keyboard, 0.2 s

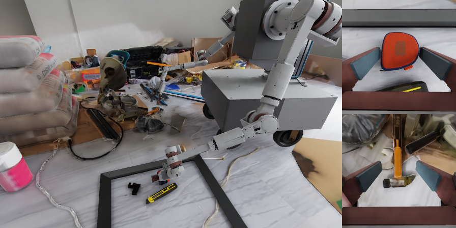R -145 643 1343, -33 87 -36, -73 0 68, 71. L -35 717 608, -19 79 58, 95 0 31, 77. Camera 733, 0 49 87, 100 0 0

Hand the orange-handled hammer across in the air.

R> x1 L> a1 r10 w1
